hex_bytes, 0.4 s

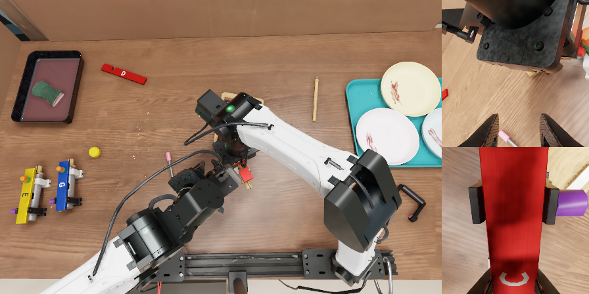R 24 688 207, 3 100 -3, 90 -1 44, 26. L -54 617 156, 18 63 76, 57 56 -60, 30. Camera 795, -2 95 32, 100 3 0

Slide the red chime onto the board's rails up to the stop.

8348117FB8077FC5C7FFF8549C29029257AD9CFAB3
